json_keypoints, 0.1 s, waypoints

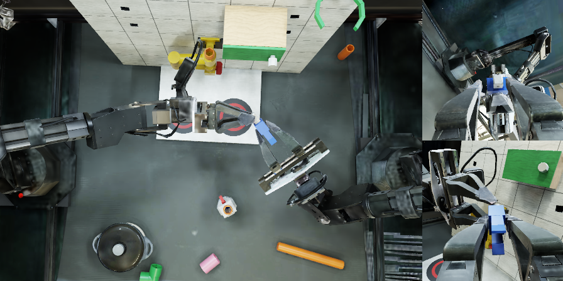R 82 -97 262, 74 62 25, 58 -78 23, 18. L 107 -67 263, 2 -100 0, -34 -1 94, 30. Camera -2 0 949, 9 1 -100, 1 -100 -1
{"right": {"points": [-6.5, -172.1, 232.2, 71.2, -82.3, 257.7, 93.4, -112.0, 266.4]}, "left": {"points": [104.1, 53.2, 262.7, 98.6, -66.9, 286.4, 115.6, -66.6, 239.7]}}

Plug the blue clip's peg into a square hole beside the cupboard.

{"right": {"points": [-6.8, -172.0, 231.5, 76.4, -89.5, 259.2, 88.0, -105.2, 263.7]}, "left": {"points": [98.9, 85.4, 275.1, 91.7, -33.8, 303.1, 110.2, -35.3, 256.4]}}
